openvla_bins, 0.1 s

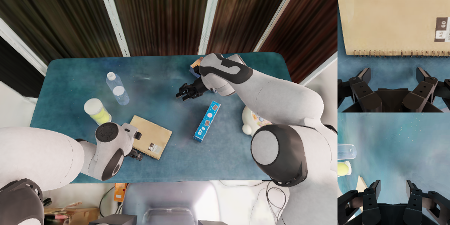R 68 -81 930, -69 39 61, 71 19 68, 45. L -182 195 854, 2 41 91, 91 38 -19, 80. Camera 869, -2 -41 -91

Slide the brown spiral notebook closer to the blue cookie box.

128 128 128 128 128 128 135 129 125 130 128 128 129 240
